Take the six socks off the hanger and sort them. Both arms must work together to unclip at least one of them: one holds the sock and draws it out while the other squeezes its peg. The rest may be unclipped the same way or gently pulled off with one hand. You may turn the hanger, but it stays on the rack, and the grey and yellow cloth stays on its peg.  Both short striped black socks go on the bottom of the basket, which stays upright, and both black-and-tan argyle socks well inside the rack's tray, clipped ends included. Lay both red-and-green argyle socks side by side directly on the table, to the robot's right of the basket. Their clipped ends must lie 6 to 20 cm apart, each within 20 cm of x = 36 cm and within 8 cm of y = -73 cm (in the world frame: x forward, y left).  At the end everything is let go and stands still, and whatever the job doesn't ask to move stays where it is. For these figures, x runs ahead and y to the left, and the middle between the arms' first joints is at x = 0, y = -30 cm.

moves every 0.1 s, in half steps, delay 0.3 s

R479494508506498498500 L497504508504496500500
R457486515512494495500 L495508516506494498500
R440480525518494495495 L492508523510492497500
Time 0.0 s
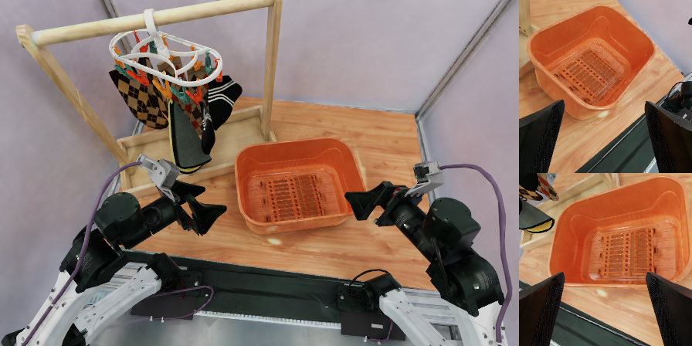C561 R564652324464531588587545520087 L479651321575516564565466432086

R443472540524502496495 L488498525516490495500
R452464550528508498495 L492486521521492492495
R452456550530510500500 L495482518523494490495
R452448548532508500500 L494482521523494492495
R447448544534506499500 L490482527523490492500
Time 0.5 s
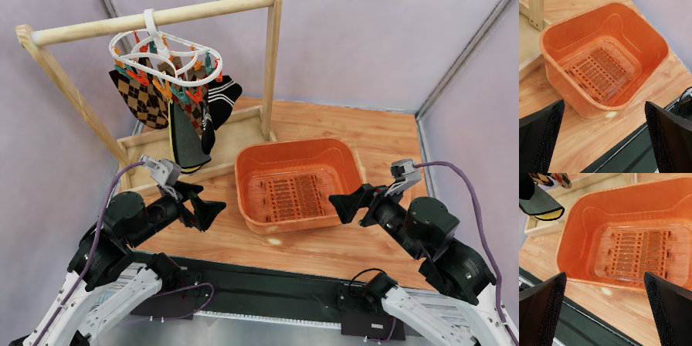C561 R553653324455530584586540532082 L478656325570518569570466437085

R445450544534504497495 L490480527525490492500
R445450542534502497495 L492480525525492492500
R445448540534500497494 L492480523525492492500
R443448536534500499500 L490478525525490492500
R442448533532498500500 L492478523525492492495
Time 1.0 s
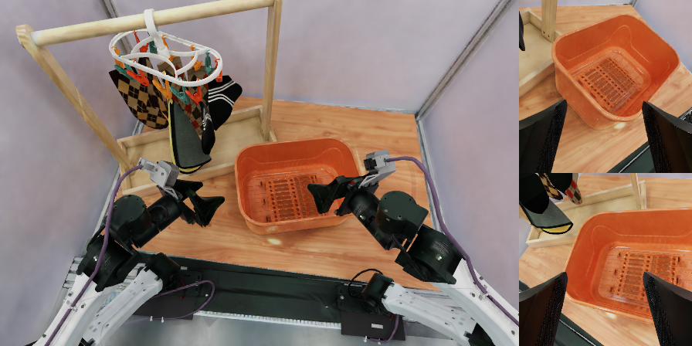C561 R540649331454520587587531539077 L476659330566512574573469439080

R440448531532498500500 L490478525526490494495
R440448531532496498500 L486478527526488494494
R440440529534496499500 L488478525526490494500
R440436529534496501494 L486478525525488492500
R440428527534496503494 L486478525525488492500
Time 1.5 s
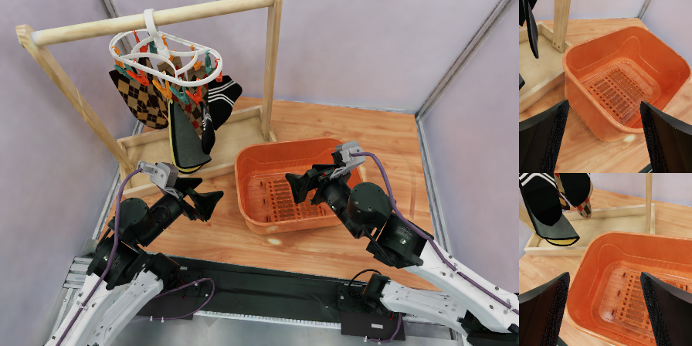C561 R526647338451512586586521546075 L475661334562505578576472441075

R440420527535494505494 L486478525526488494500
R440412525537494507500 L484478525526488494500
R440406525537492507500 L484478525526488494495
R435404521537490507500 L484478525526488494495
R433406521535490507495 L486476523526488494495
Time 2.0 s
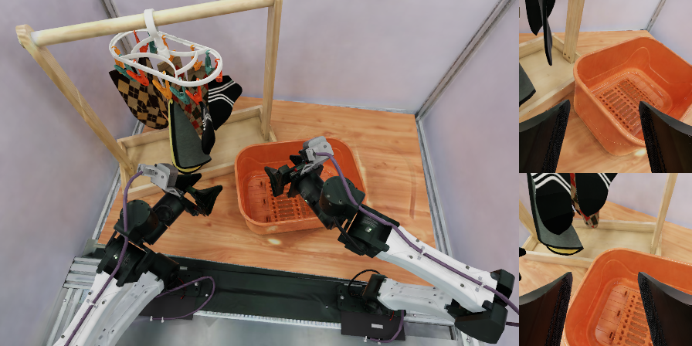C561 R513648344447505585585509552068 L473663339557498582579475444073

R431408519533490510495 L486474523528486494500
R433412519529490512495 L484476523528486494500
R433414519525492514500 L484476525526486494500
R433414519523492516500 L482476525526486494500
R433416519521492518500 L482476525526486494500
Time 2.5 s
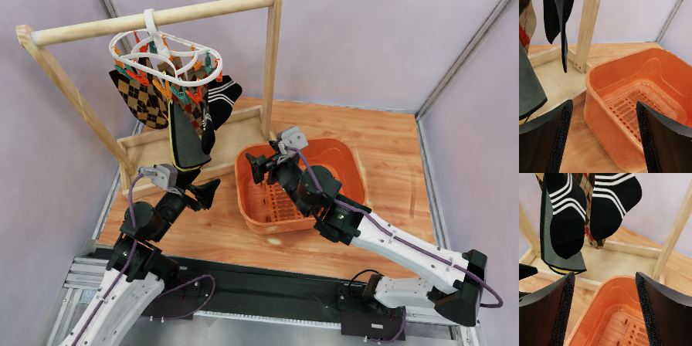C561 R501643350444496583583500556064 L472665344551491585582477448068

R435418519521494518500 L484480525526486494494
R435420521519494519500 L484482525524486494494
R439420519519494517494 L484478523524486494494
R447424514519494517494 L483476519524488494500
R456428507517494515495 L485474515522488496500
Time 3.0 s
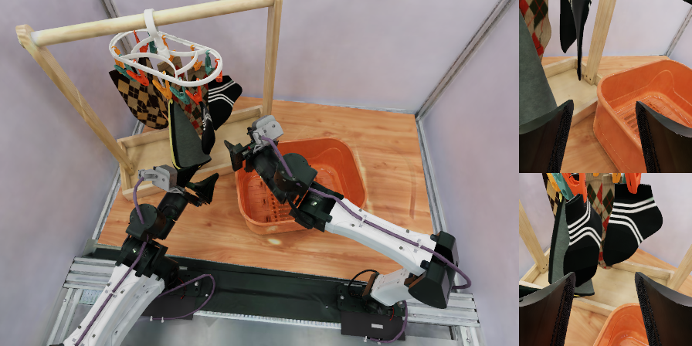C561 R488639357442489581581499558063 L470667349546483587585480452062

R472434500515494513500 L487472509520492496500
R476434498513494513500 L488472507518492497500
R480434496513496513500 L490476507516494497500
R480436498513496513500 L490482507514494499500
R480442498513496511500 L490486507512494499500
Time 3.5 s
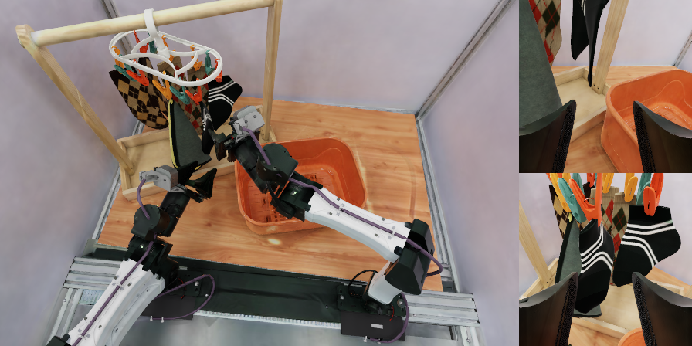C561 R480637361441485580581499559057 L469667352541477588587481455060

R480446496513496511500 L490486505512494499500
R480444496513496511500 L490484505512494499500
R480442496513496511500 L490486505512494499500
R485442493513496511500 L490486505510494499500
R491442489511496511500 L490486503508496499500
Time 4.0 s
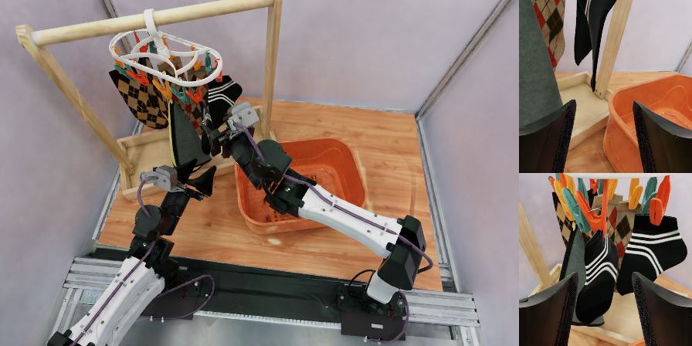C561 R477635363441483579580499559057 L468667353539474588588482456060

R495446486511496511500 L492484501508496499500
R497446486511496509500 L492484499508496499500
R495446486511496509500 L496484498508498499500
R495446486511496509500 L496484498508498499500
R497446486511496509500 L496484498508498499500
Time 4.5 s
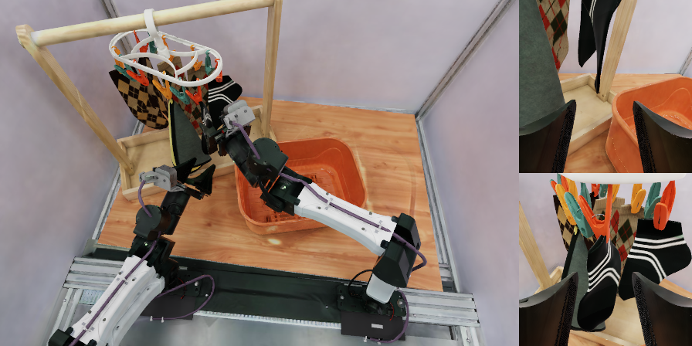C561 R475635364441482579580499559057 L468667354538473589588482457060

R497448486509496509500 L496486496508498499500
R495448486509496509500 L496488498506498500500
R495450486509496509500 L496488498506498500500
R495450486509496509500 L496488498506498500500
R495452486509496509500 L498488498506498500500
R495452486509496509500 L498488498506498500500
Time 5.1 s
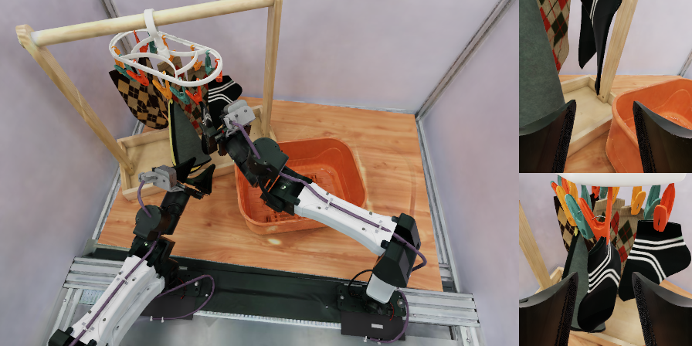C561 R475634364441482579580499560057 L467667354537473589588482457060

R495454486509496509500 L498488498506498500500
R495452486509496509500 L496488498506498500500
R495454486509496509500 L498488498506500502500
R495452486509496509500 L498488496506500502500
R495452486509496509500 L498488496506500502500
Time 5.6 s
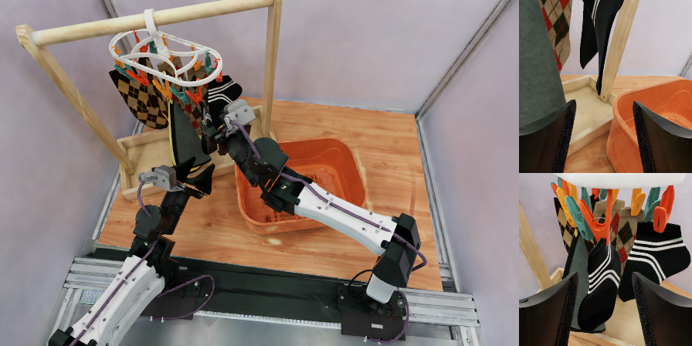C561 R475634364441481579580499560057 L467667354537473589589482458060

R495454486509496509500 L498488496506500500500
R495452486509496509500 L498488496506500500500
R495454486509496509500 L498488496506500500500
R495454486509496509500 L498488496506500500500
R495454486509496509500 L498488496506500500500
R495454486509496509500 L498488498506500500500
R495454486509496509500 L498492498
R497456488509496507500 L500494498
R499466492506498506500 L502496498
R502482498
R502494500
R500496500
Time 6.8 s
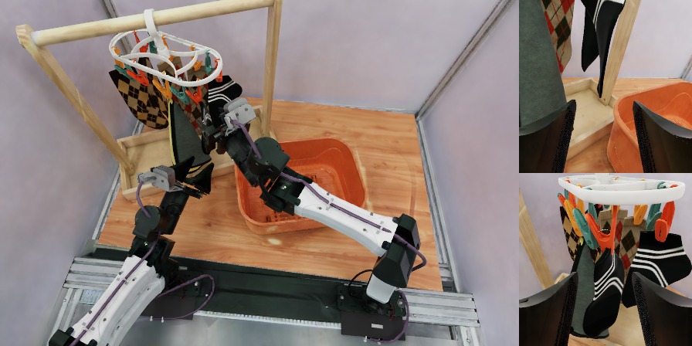C561 R474629362441477577579500561057 L467666354536471589589482458060

R500496500
hold
hold
hold
hold
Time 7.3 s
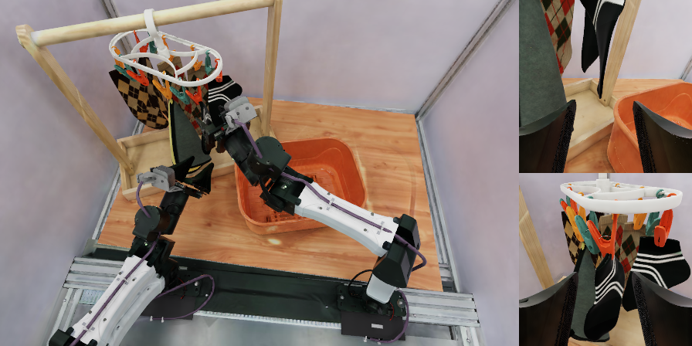C561 R475628362441476577579500561057 L467666354536471589589482458060

hold
hold
R500504500
hold
R493500509 L505496512
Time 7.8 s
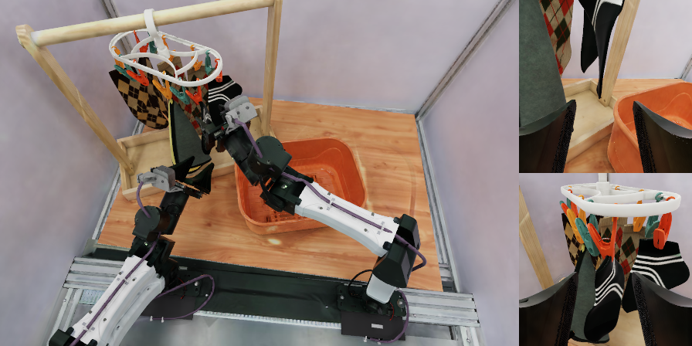C561 R474627362441476577579500561057 L467666354536470588589483458060

R485496517 L510492525
R478494526 L515486535
R476500530 L517478541
R478506532 L515458537508500497500
R481508534 L513434535514498495500
R484508533 L510424531517498493500
R488506533 L510428529515498493500
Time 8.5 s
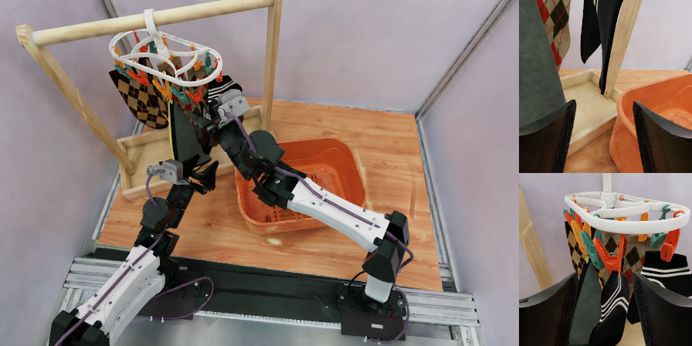C561 R469624365441474576579501562057 L470672361537479590589482459060

R494508533496502496500 L508438525514498495500
R502510528496502496500 L503446516512498495500
R504512526496502496500 L503448514512498495500
R504510526496502496500 L503450514512498495500
R502506528 L506452520510498495500
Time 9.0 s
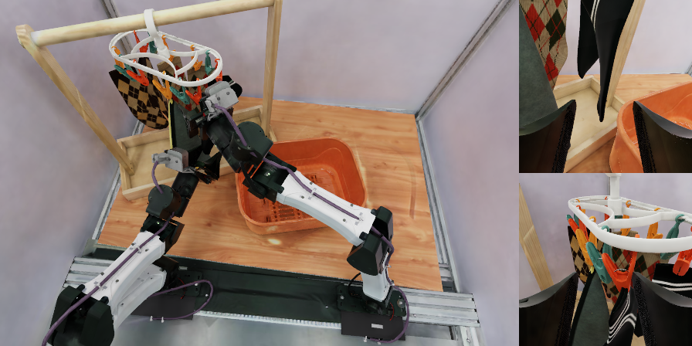C561 R465623368440474576578500562057 L472668366537476590589483458060

R500506528 L506454520508498495500
R502510528496502496500 L503454518508498495500
R504514524496504496500 L501454512510498495500
R508516519496502496500 L501458508510498495500
R511514517496504496491 L500460506508498495460
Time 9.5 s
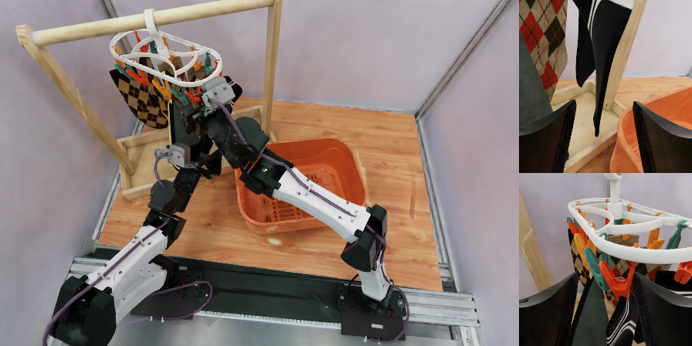C561 R463622370440474575578500563057 L473666369537476590589483458060

R511510517496504498491 L498462504508498495460
R511510517496504498493 L498462504508498495460
R511510515 L498462504508498495478
R511510517 L498462504508498495483
R511510517 L498464504508498495500
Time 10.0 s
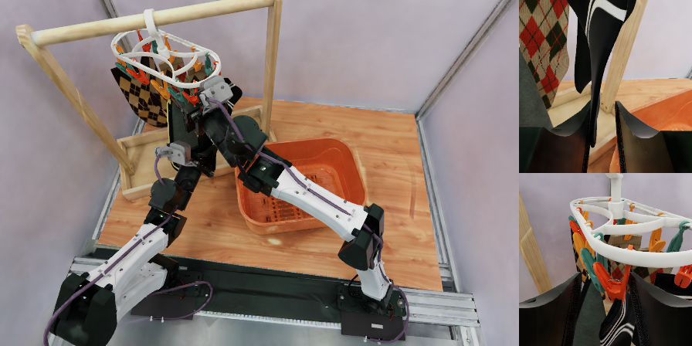C561 R463623371439474575578500563049 L473666369537475589589483458017

R511510517 L498464504508498495500
R511510517 L498466504508498495500
R511510517 L498470504506498496497
R513510517 L498472504506498498497
R513510515 L498474504
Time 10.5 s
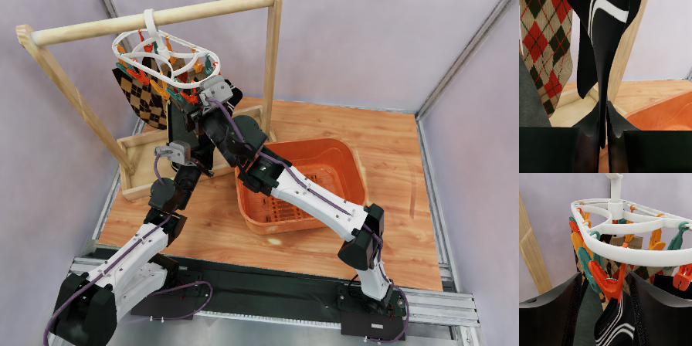C561 R463623371439474575578500563049 L473664369537474589589483458004

R511512517 L498474504
R511512517 L498474504
R511510515 L498474504
R511512517 L498474504
R511512517 L498474504506498496497
R511510515 L498476502
R511512517 L498480502
R511512517 L498482502
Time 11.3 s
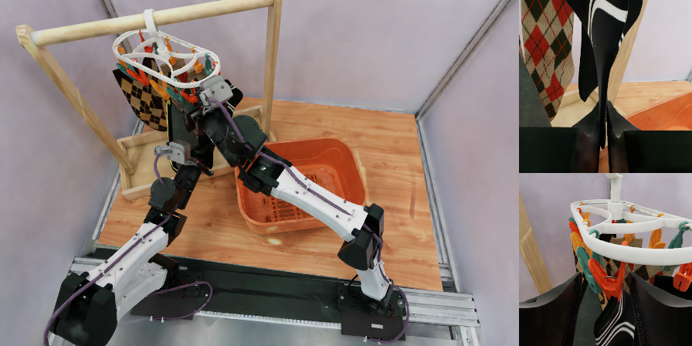C561 R463623371439474575578500563049 L473663370537473589589483458004

R511512517 L498482502
R513510515 L498482500
R513510515 L498482500
R511510515 L498482500
R511510513 L498484500
R509510513 L500484500
R509510513 L500484500
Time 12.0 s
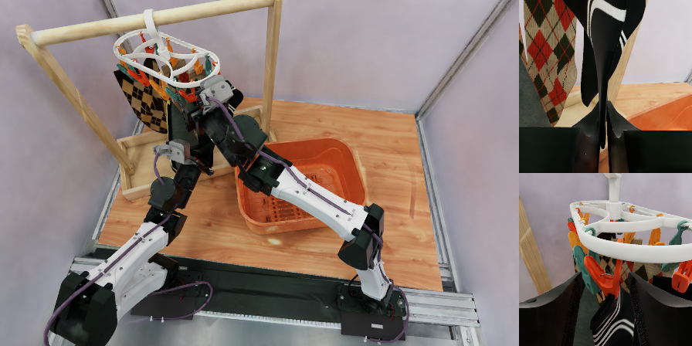C561 R463623371440474576578500562049 L473663370537473589589483458004

R509510513 L498486500
R509510513 L498486500
R509510513 L500486500
R509508511 L498486500
R507508508 L498486500
R502506502 L500488500
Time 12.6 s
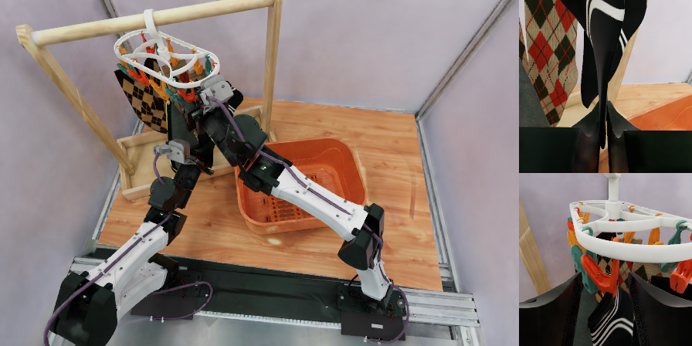C561 R463623372440475576579500562049 L473663370537472589589483458004

R500504500 L498486500
R500504500 L498486500
R491494491 L500486500
R485482481 L498486500
R485480481 L498486500
R491486485 L500486500
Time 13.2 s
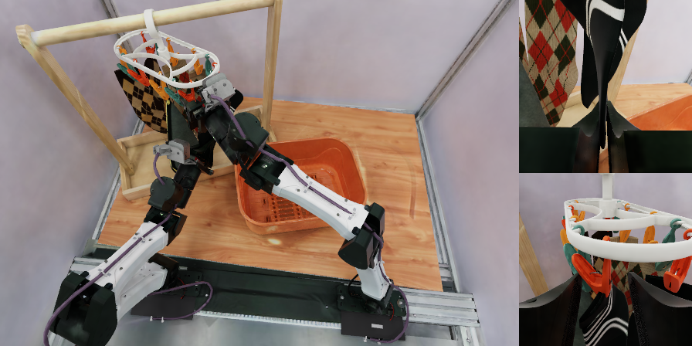C561 R464624373440476577579499561049 L473663370537472589589483458004

R495494486 L498488500
R495500488 L498488500
R495500488498500500464 L500488500
R495498488498500500464 L498488500
R497496490500502502474 L498488500
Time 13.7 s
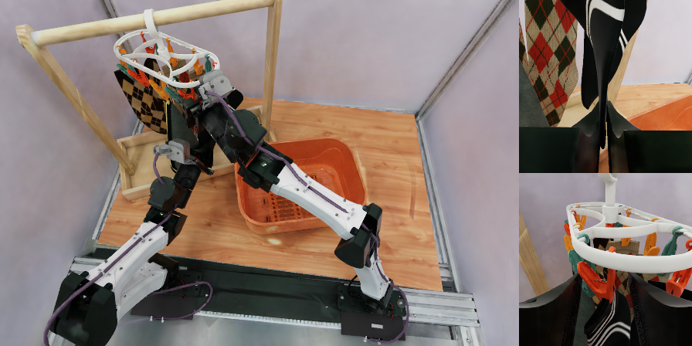C561 R463622372440476576579499561049 L473662370537472589589483458004

R497498492498500500493 L498488500
R497498492500500500493 L498488500
R497498492500500500493 L498488500
R497498492 L496500494
R497498492 L493512488
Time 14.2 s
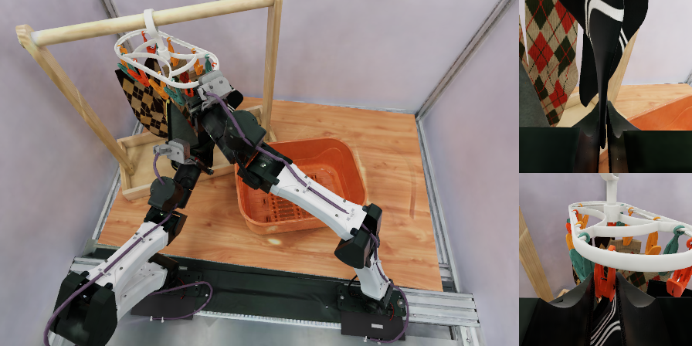C561 R463622372440476577579499561020 L473662370537472589589483458004

R495498492 L493524483
R497498492 L490536479
R498496494 L488546475
R500492496 L490552473
R502488496 L490554473
R502488496 L490554475
R502488496 L490542471489508493497
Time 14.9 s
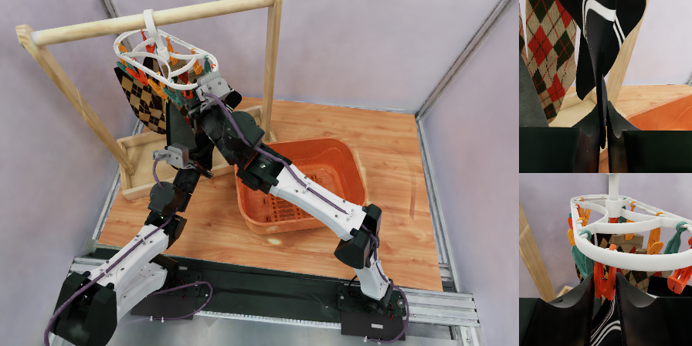C561 R462623371440478577579500562021 L472666367536470589589483458004

R502488496 L487532467481514483497
R502488496504500504530 L487524463472520476497
R502488496504500504530 L491538465462524473497
R502488496502500504524 L504558468452530474497
R502488498 L510566471446532474497
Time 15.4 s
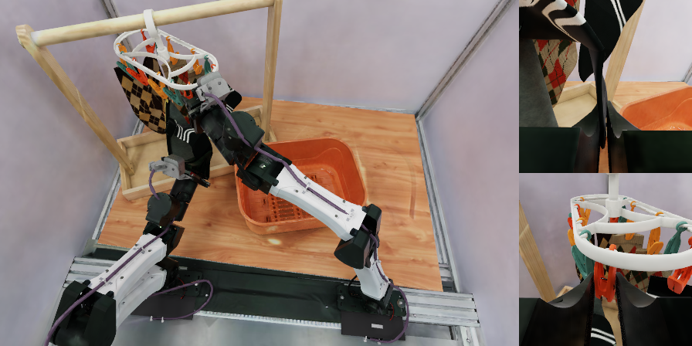C561 R462623371440478577579500562025 L469667362536467588587478456004

R514496479 L514560473446532472498
R529502460 L516548473450532472497
R544508444 L530534470450528474498
R557490429504500506500 L538526467448524478498
R571460432509500513500 L554520470449516486497
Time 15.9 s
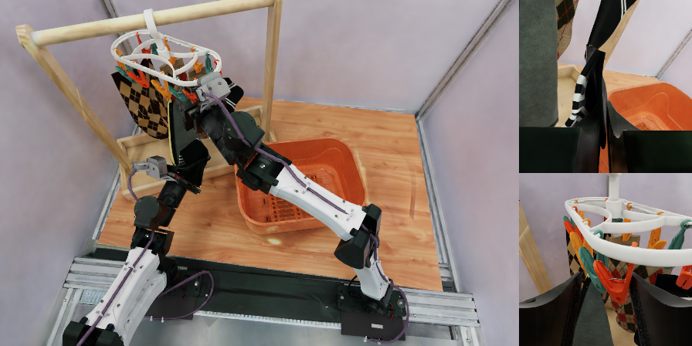C561 R462626371440479577579499562049 L467671358543480588577456453004

R582454444511500515500 L564520475447512492497
R588464467507496512500 L565528485446504498497
R585480487505492508500 L554532494446496502497
R581492508502488504500 L546538502444490504497
R580500520500484502500 L544538501446488506497
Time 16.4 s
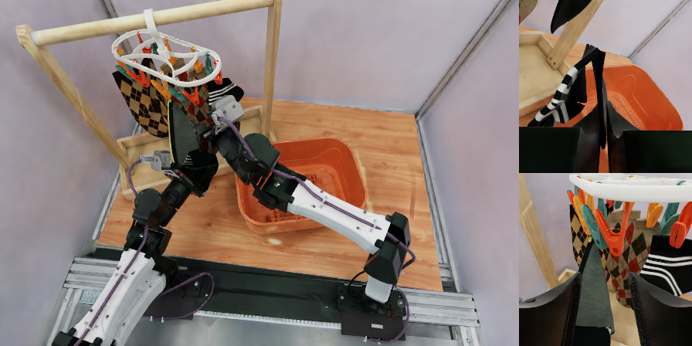C561 R472629360438481576578499563049 L478668351555493583565440453004

R572506521498480502500 L544530499450488504497
R565506513496478502500 L544522495452488504497
R561508507496476502500 L544518493454488504497
R561510505494474500500 L544518493454488506497
R561518505494474498500 L543520491454490506497
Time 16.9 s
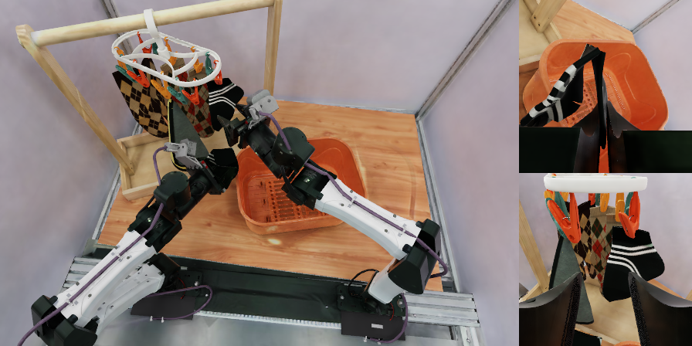C561 R488630367435482574576498565049 L491670351555518581567432470004

R561522507492474499500 L545522490454490506497
R557530508492474497500 L545522489454492506497
R551532508492474497500 L547520484454492506497
R549536510492474497506 L547520482454494508497
R547538510492474497506 L547520482454494508497
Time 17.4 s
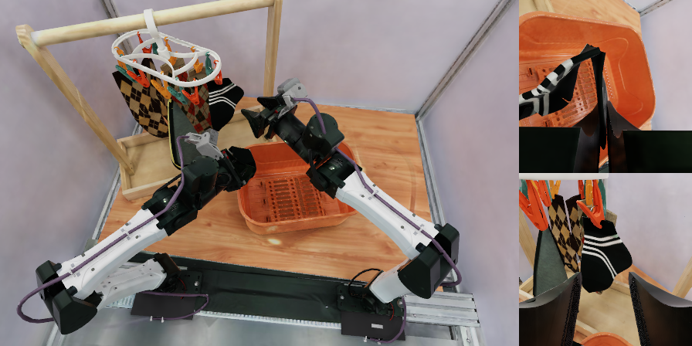C561 R501632374429484568570498572049 L503668350554537576568428486004

R545540515492474497509 L545520481454494508497
R541544517492474499505 L544522479454494508497
R534548519492476499508 L542522475454494508497
R526554520490478497505 L536522473458496507497
R517554517490480497500 L528524474463498509497
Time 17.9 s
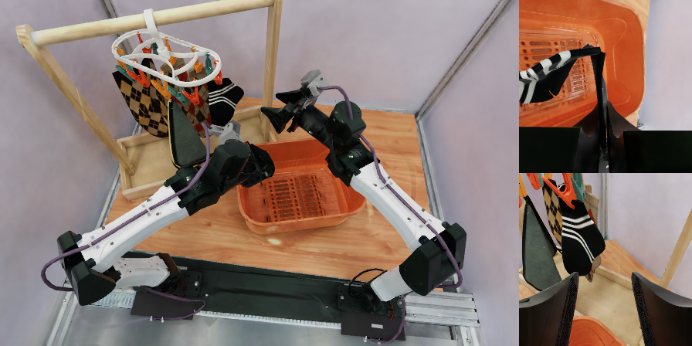C561 R513636380422487562562499578059 L515667350553553567569428503004

R509542507492484499500 L512524475471498508497
R508530503494486500505 L508522477475498508497
R508522503496488500505 L506520477476498506497
R513522507496490500500 L508518479478498506497
R515524511496492500500 L508518479480500506497
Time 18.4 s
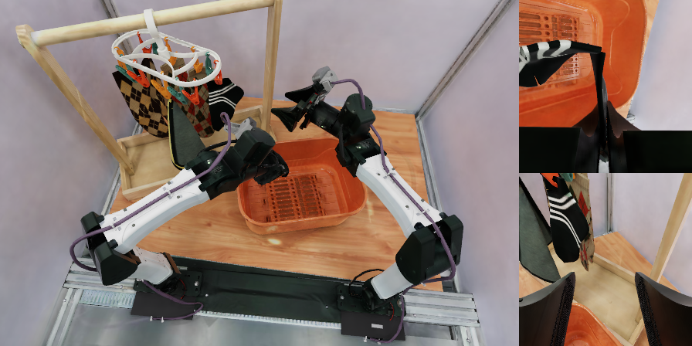C561 R517643384417491555556500583064 L523667348551563558570430515004

R513520509496492500500 L508520479481500508497
R513516507496492502500 L509518481481500508497
R511514507498492502500 L509516481481500508497
R508508505498494502500 L503518482485498507497
R506506504 L497518482486498507497
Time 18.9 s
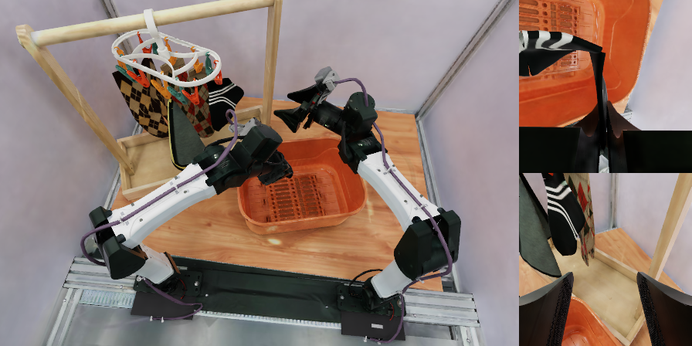C561 R519646386415493552552501585067 L526667348551567553570431520004

L493518483488498507497
L493516486490498505497
L493516486490500505497
R504498502 L493518486492500505497
L493516488492500505497
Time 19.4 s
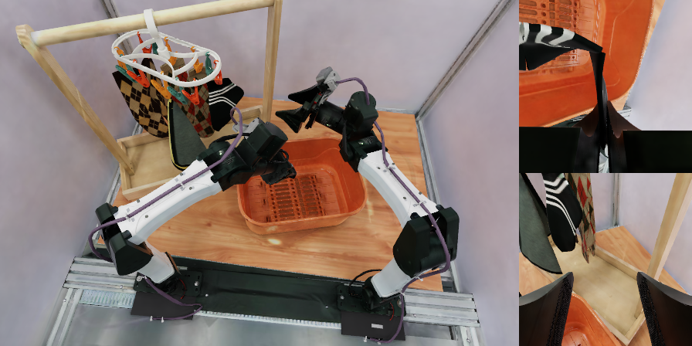C561 R520647387414493551551501586067 L527667347551569551570432522004

L493516488492498507497
L493518488492498507497
L491518489492498507497
L491516489492498507497
L491516489492498507497
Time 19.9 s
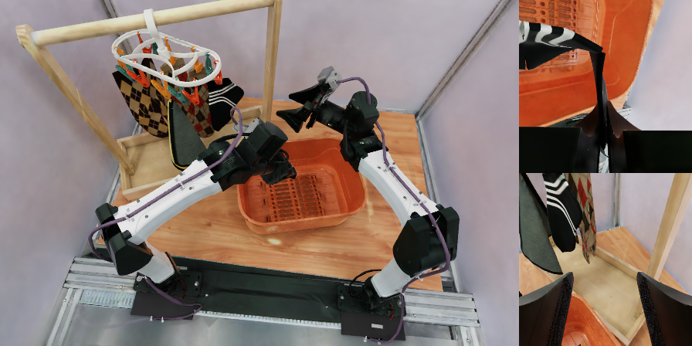C561 R520647387414492550550502586067 L527667347551569551570432522004

L491516489492498507497
L493516488492498505497
L493516488492498505497
L493514490494498504497
L493514490494500504497
L493514490494500504497
